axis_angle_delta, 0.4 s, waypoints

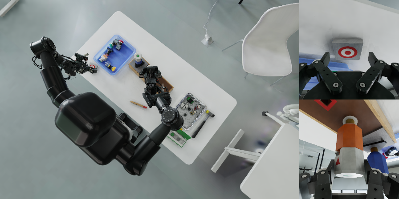R 458 58 174, 51 47 -72, -68 73 0, 49. L 227 444 22, 41 12 -90, -26 97 1, 87. Camera 143 -203 1316, 14 11 -98, 65 -76 0

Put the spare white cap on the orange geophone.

right gripper: 0.6
left position: 0.2 -0.1 -0.8; rotation: -0.20 0.94 -0.27 0.2; gripper: 8.7
